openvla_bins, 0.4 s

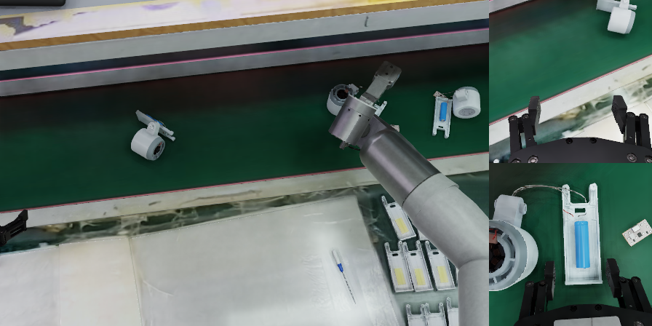R 277 -98 1151, 32 -9 94, 83 50 -23, 49. L -419 85 852, 21 -48 85, 96 25 -10, 70. Camera 1036, 0 -42 -91

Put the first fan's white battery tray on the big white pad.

129 131 137 127 128 128 106 128 128 128 128 128 128 255
